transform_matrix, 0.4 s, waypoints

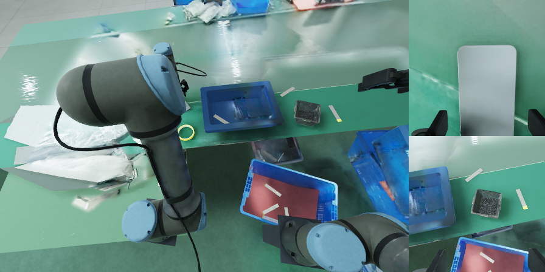R 374 -337 437, 48 1 -88, 2 -100 -1, 88. L 619 318 39, 0 0 -100, 64 -77 0, 86. Camera 23 44 797, 44 11 -89, 12 -99 -7
right matrix: 0.875 0.016 0.483 0.374 0.011 -1.000 0.013 -0.337 0.484 -0.006 -0.875 0.437; gripper: 0.088
left matrix: 0.772 0.636 0.002 0.619 0.636 -0.772 0.001 0.318 0.002 0.001 -1.000 0.039; gripper: 0.086

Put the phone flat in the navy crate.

left matrix: 0.772 0.635 0.000 0.620 0.635 -0.772 0.001 0.318 0.001 -0.001 -1.000 0.010
